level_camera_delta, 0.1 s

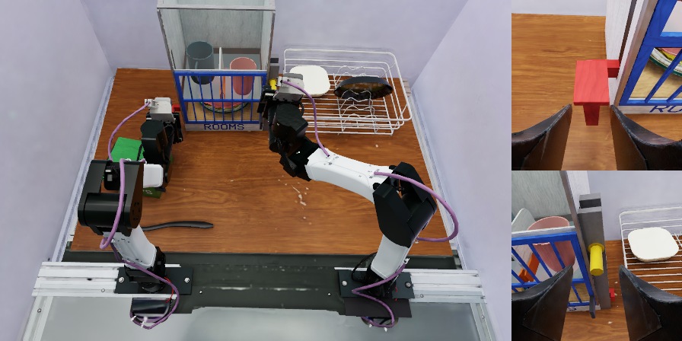R 84 663 613, 0 -6 100, 100 10 1, 49. L -229 831 630, -2 18 98, 100 0 2, 40. Camera 934, 4 87 48, 100 -5 0

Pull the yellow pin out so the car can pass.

R496531536493498490501 L500503512502500500501
